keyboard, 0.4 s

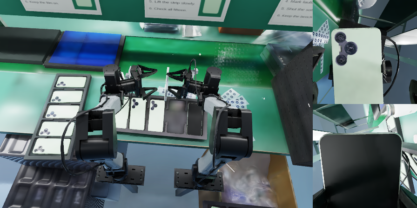R 64 622 483, -95 5 31, -3 97 -25, 70. L -2 612 478, 95 6 30, -1 -97 22, 97. Camera 832, 1 86 51, 100 -1 0

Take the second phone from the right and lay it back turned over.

R> d8 f3 s9 i4 e11 l6 x11 L> a16 w7 q2
